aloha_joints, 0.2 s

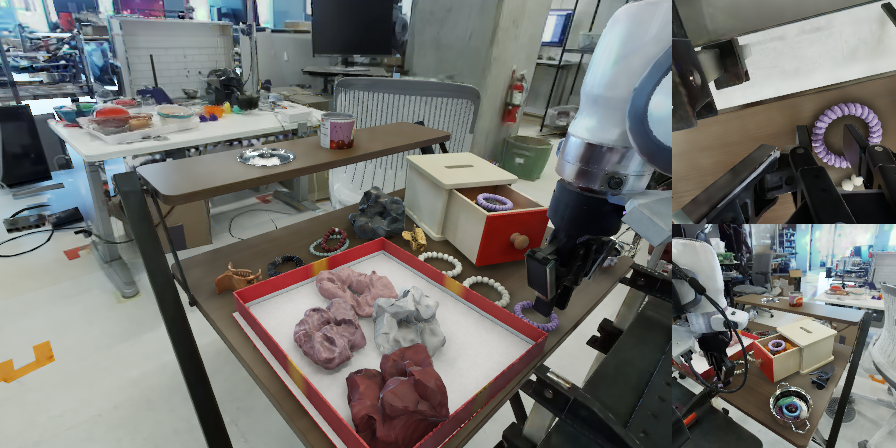R joints -11 31 1 -146 -6 178 7, 420 -52 24, -1 1 -100, 16 99 1, 30. Camera 278 428 336, 69 -55 -46, -61 -79 4
[-0.186, 0.535, 0.023, -2.548, -0.110, 3.098, 0.117, 0.34]

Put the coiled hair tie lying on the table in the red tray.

[-0.153, 0.580, -0.006, -2.528, -0.111, 3.135, 0.131, 0.34]
